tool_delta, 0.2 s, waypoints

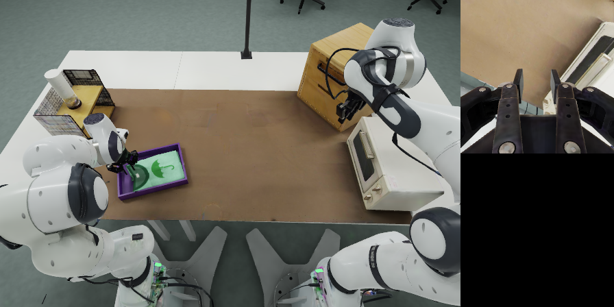R 408 670 607, 0 100 0, 87 0 49, 33. L -469 964 571, 1 100 -1, 81 0 59, 34. Camera 1008, -1 83 56, 100 1 0

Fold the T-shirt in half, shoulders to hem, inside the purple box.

R500500500 L504503504500500500497
